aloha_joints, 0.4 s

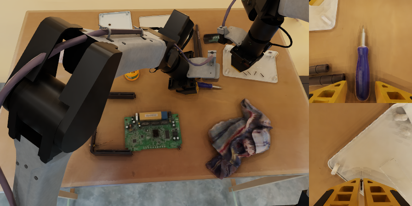R joints 4 127 98 -60 0 -35, 422 -236 27, 0 1 -100, 63 -77 0, 3. L joints -35 130 90 -23 29 61, 375 -96 22, 5 -63 -78, -97 16 -19, 32. Camera 43 53 562, 44 -4 -90, -5 -100 2
[-0.619, 2.270, 1.571, -0.397, 0.513, 1.056, 0.34, 0.078, 2.219, 1.703, -1.051, 0.000, -0.605, 0.03]

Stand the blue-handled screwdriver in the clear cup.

[-0.619, 2.272, 1.565, -0.391, 0.513, 1.056, 0.00, 0.078, 2.219, 1.703, -1.051, 0.000, -0.605, 0.00]
